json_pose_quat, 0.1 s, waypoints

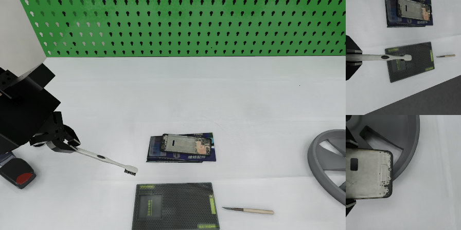R 456 -652 64, 43 -5 -90, -17 -99 -2, 74. L 414 242 205, -11 -56 -82, -98 18 0, 10. Camera 131 26 580, 70 -2 -71, -2 -100 1
{"right": {"position": [0.456, -0.652, 0.064], "rotation": [0.009, 0.971, -0.084, 0.224], "gripper": 0.074}, "left": {"position": [0.414, 0.242, 0.205], "rotation": [0.231, 0.610, -0.734, 0.191], "gripper": 0.010}}

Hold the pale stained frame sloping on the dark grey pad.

{"right": {"position": [0.438, -0.583, 0.089], "rotation": [-0.027, 0.969, -0.003, 0.244], "gripper": 0.032}, "left": {"rotation": [0.232, 0.610, -0.733, 0.192], "gripper": 0.003}}
